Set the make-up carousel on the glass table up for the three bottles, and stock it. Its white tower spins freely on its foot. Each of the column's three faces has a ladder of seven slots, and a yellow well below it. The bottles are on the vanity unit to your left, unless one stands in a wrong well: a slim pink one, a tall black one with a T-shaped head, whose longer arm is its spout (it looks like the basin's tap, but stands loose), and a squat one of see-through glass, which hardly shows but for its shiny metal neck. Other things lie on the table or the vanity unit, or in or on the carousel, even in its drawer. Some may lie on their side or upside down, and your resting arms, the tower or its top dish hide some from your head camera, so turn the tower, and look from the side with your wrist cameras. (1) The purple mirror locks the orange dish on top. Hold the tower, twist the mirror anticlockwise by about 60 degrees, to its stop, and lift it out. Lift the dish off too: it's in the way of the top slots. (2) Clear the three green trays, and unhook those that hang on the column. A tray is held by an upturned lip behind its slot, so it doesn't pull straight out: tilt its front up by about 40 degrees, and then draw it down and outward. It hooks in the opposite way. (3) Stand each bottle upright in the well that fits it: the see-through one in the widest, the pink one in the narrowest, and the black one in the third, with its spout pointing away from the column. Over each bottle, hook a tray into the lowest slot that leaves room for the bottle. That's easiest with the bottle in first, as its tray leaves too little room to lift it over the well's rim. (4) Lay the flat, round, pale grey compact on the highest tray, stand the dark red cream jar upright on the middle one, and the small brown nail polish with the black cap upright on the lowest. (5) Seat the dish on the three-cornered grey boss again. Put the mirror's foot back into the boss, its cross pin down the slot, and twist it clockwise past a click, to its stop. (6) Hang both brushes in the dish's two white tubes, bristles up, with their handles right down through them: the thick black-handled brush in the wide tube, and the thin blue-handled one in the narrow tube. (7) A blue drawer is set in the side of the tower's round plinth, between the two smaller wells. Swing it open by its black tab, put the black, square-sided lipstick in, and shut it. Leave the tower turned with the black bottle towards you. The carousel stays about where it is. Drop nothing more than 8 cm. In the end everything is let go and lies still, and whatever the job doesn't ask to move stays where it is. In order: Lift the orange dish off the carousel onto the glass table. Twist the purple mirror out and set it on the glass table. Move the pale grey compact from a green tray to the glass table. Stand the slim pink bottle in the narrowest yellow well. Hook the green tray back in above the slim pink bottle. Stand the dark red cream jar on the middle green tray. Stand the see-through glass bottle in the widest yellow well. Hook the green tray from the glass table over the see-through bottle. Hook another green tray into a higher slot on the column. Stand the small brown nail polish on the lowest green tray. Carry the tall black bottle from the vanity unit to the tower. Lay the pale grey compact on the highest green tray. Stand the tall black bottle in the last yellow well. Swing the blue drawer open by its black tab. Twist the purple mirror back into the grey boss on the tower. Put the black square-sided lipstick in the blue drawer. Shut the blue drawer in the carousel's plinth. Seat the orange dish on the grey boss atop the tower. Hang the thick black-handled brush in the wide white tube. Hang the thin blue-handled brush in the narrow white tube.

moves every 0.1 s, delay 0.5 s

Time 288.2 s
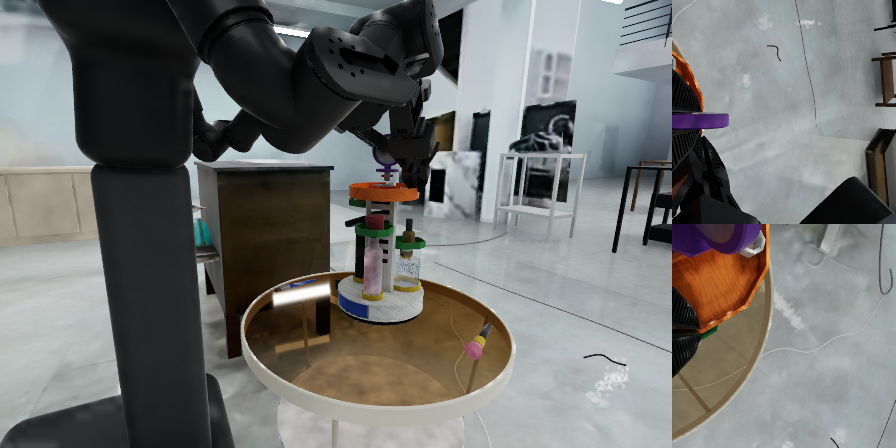C512 R546521442526578557591500459003e493489348 L530500448584553510512500401010e417496484

hold
hold
hold
hold
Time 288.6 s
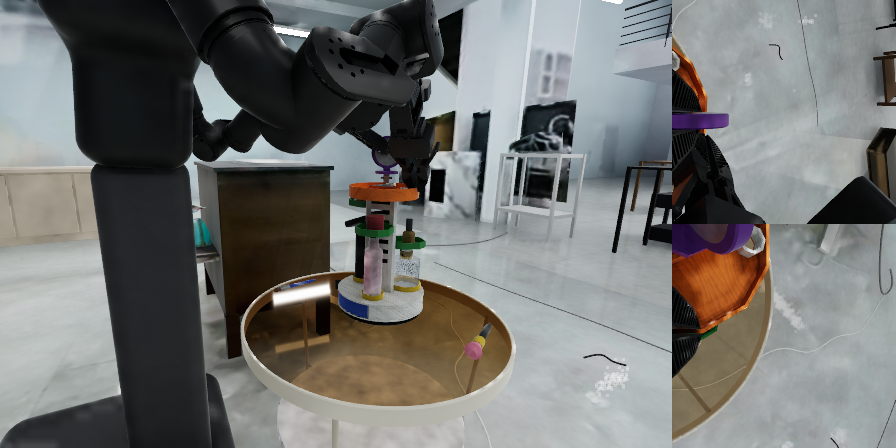C512 R546521442526578557591500459003e493489348 L530501447584553510512499401010e417496485

L499500500
L498501500
L497502499501501500491
L495502499
L496503498
L498504498e498498507
L499504498e499497507
L500504500
L500505500
